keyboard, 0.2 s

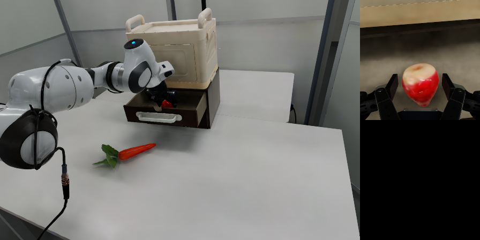R -121 512 907, 17 92 35, 91 -1 -42, 75. Camera 667, -7 55 83, 99 13 0

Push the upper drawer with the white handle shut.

> a2 r17 s5
